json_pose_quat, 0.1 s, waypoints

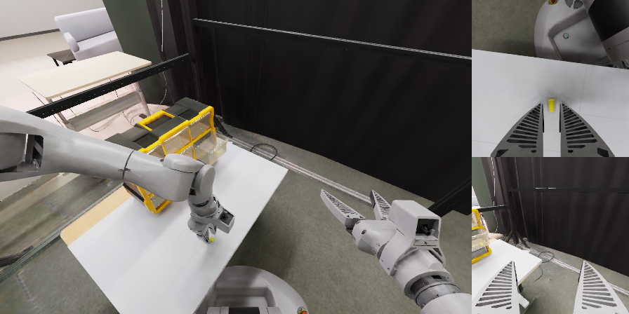R 345 -274 282, 93 -3 -36, -3 -100 0, 119. L 342 115 31, 0 -1 -100, -89 45 0, 30. Base. Camera 56 25 707, 71 0 -70, 0 -100 0
{"right": {"position": [0.345, -0.274, 0.282], "rotation": [0.010, 0.825, -0.012, 0.565], "gripper": 0.119}, "left": {"position": [0.342, 0.115, 0.031], "rotation": [0.003, 0.523, -0.853, 0.003], "gripper": 0.030}, "base": [0.000, 0.000, 0.000]}

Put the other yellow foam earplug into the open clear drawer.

{"left": {"position": [0.342, 0.116, 0.024], "rotation": [0.002, 0.522, -0.853, 0.004], "gripper": 0.032}, "base": [-0.001, 0.000, 0.000]}
